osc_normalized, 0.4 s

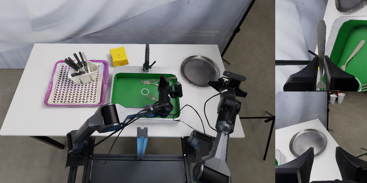R 240 -422 288, 77 -39 -50, -44 -90 1, 39. L 320 -152 176, 92 -12 -37, -39 -22 -90, 10. Camera -170 3 974, 47 -1 -88, -2 -100 0

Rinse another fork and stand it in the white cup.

[0.000, 0.000, 0.000, 0.000, 0.000, 0.000, 0.19, 0.010, 0.214, -0.056, 0.000, 0.000, 0.000, 1.00]
